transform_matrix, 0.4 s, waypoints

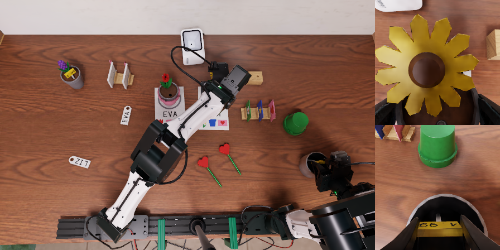R 184 -419 78, 78 14 -62, 18 -98 1, 37. L 461 -85 90, 58 -1 -82, 0 -100 1, 72. Camera 32 51 926, 33 -3 -94, -2 -100 3
right matrix: 0.605 0.183 0.775 0.184 0.117 -0.983 0.141 -0.419 0.788 0.005 -0.616 0.078; gripper: 0.037
left matrix: 0.816 0.001 0.578 0.461 0.007 -1.000 -0.009 -0.085 0.578 0.011 -0.816 0.090; gripper: 0.072

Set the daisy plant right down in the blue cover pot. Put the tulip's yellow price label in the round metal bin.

right matrix: 0.605 0.183 0.775 0.184 0.116 -0.983 0.141 -0.419 0.788 0.005 -0.616 0.077; gripper: 0.000
left matrix: 0.821 0.010 0.571 0.458 0.009 -1.000 0.004 -0.082 0.571 0.002 -0.821 0.083; gripper: 0.030
